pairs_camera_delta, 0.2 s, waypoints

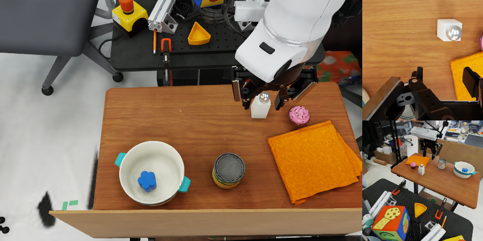R 165 -35 602, 3 47 88, 100 3 -5, 57. Camera 645, -2 -46 -89

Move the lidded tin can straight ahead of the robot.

position x=-38 y=+63 z=-15 rotation rx=+1.6 ry=+1.4 rz=+3.6 grip=+32
